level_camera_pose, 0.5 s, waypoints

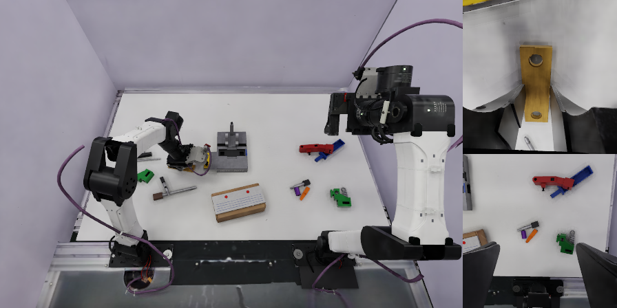R 317 511 388, 0 78 63, 100 -1 1, 90. L -189 835 442, 34 94 -7, -19 0 -98, 32. Camera 853, 1 86 51, 100 -1 0
R579628347500578563600499501090 L453709361534594493481500402032

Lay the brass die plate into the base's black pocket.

L458689361531595495490498401000
